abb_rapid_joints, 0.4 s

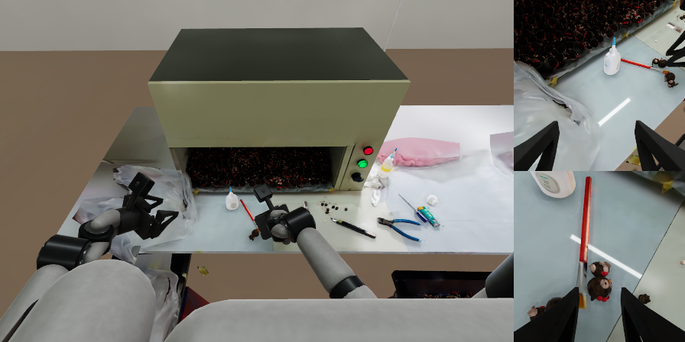R joints 11 0 -27 -94 -13 48 -7, 503 36 37, 52 31 -79, 51 -86 -1, 34. L joints 35 51 27 -124 26 18 -44, 456 295 173, 66 -53 -53, -64 -77 -2, 63. Torso joints 720. Base. Camera 66 57 717, 69 0 -72, 0 -100 -1
T_ROB_R: MoveAbsJ [11.5,-0.1,-27.3,-93.9,-13.2,47.9,-7.1], vmax, fine, tool0;
T_ROB_R: g_MoveTo 34.2;
T_ROB_L: MoveAbsJ [35.0,50.7,27.1,-124.1,25.7,18.5,-43.8], vmax, fine, tool0;
T_ROB_L: g_MoveTo 62.9;
Set_torso [720.0];
Set_base [0.0,0.0,0.0];

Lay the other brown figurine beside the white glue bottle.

T_ROB_R: MoveAbsJ [10.1,-2.7,-25.9,-86.9,-14.2,43.5,-7.2], vmax, fine, tool0;
T_ROB_R: g_MoveTo 35.3;
T_ROB_L: g_MoveTo 64.3;
